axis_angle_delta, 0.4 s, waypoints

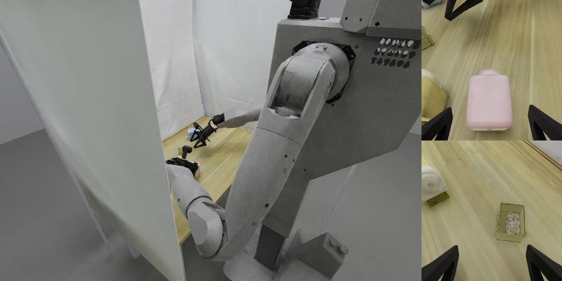R 608 -40 79, 42 71 -57, 87 -50 1, 67. L 467 142 97, 17 -80 -57, -98 -21 0, 75. Base. Head 0 64. Camera -123 733 826, 50 -65 -57, -79 -61 0

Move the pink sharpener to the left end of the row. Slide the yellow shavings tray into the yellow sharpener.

right position: 1.3 -0.9 -1.1; rotation: 0.23 -0.04 -0.97 4.4; gripper: 6.7
left position: 0.0 -0.1 0.1; rotation: 0.03 -0.98 0.22 0.2; gripper: 7.6
base: 0.0 0.0 -0.1
